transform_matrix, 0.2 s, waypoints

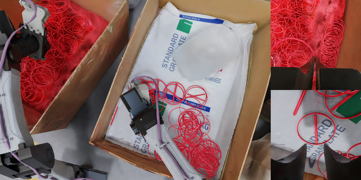R 266 40 227, 17 8 -98, 39 -92 -1, 31. L 435 404 387, 64 -12 -76, -17 -98 1, 2. Camera 231 57 1097, 17 4 -98, 23 -97 0
right matrix: 0.905 0.390 0.171 0.266 0.382 -0.921 0.078 0.040 0.188 -0.006 -0.982 0.227; gripper: 0.031
left matrix: 0.748 -0.174 0.640 0.435 -0.125 -0.985 -0.122 0.404 0.652 0.011 -0.758 0.387; gripper: 0.002

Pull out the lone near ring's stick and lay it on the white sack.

right matrix: 0.905 0.390 0.167 0.265 0.386 -0.921 0.062 0.038 0.178 0.008 -0.984 0.212; gripper: 0.030
left matrix: 0.744 -0.176 0.645 0.435 -0.128 -0.984 -0.121 0.405 0.656 0.008 -0.755 0.377; gripper: 0.000
